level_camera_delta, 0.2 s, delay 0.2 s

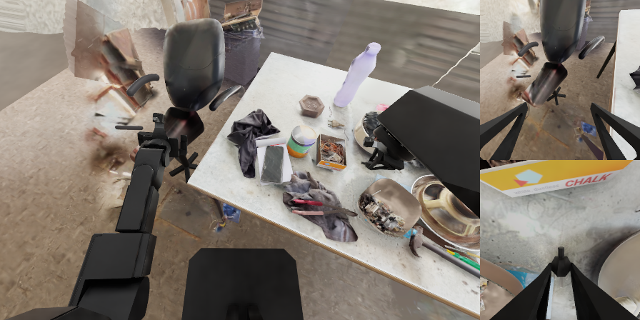R 498 586 324, -16 99 5, 38 1 93, 29. L -248 510 390, -9 52 85, 99 15 2, 99. Base. Camera 615, 1 86 50, 100 -1 0

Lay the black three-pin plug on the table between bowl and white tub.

R500512501499503499471 L500500500 B500500500
